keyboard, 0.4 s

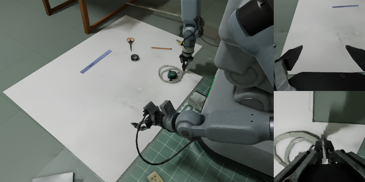R 332 1036 1107, 0 100 -10, 87 -5 -49, 6. L 11 836 576, -61 60 52, 65 0 76, 101. Camera 1064, 0 75 66, 100 0 0

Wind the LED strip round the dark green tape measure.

R> a17 w13 q16 j1 x6
